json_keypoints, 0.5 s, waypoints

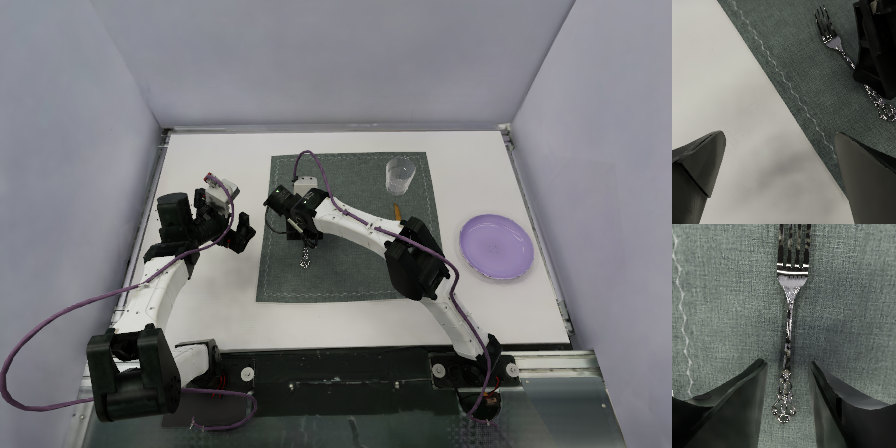R 352 93 50, 51 4 -86, 3 -100 -2, 32. L 328 255 140, 72 -48 -50, -55 -83 1, 91. Camera -156 27 953, 51 -2 -86, -2 -100 1
{"right": {"points": [291.4, 88.3, 153.1, 351.6, 118.9, 50.5, 353.3, 66.4, 49.3]}, "left": {"points": [241.5, 313.5, 199.4, 297.3, 209.1, 140.4, 358.8, 301.5, 139.5]}}

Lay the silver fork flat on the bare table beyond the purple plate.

{"right": {"points": [296.6, 94.6, 118.5, 354.3, 120.3, 13.3, 355.0, 68.7, 13.7]}, "left": {"points": [240.6, 313.7, 201.4, 296.8, 208.6, 144.0, 359.0, 301.0, 143.7]}}
